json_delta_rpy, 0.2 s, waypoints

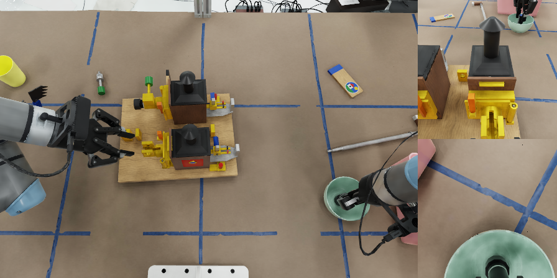R 288 -404 60, 0 0 -100, -44 90 0, 42. L 404 173 168, 4 -71 -70, -100 -6 1, 44. Camera 187 -18 796, 35 -1 -94, 0 -100 1

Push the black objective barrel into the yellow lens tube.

{"right": {"position": {"x": -0.8, "y": 0.1, "z": -2.6}, "rotation": {"roll": 0.0, "pitch": 0.1, "yaw": 0.0}, "grip": 0.02}, "left": {"position": {"x": 0.1, "y": 0.1, "z": -0.1}}}
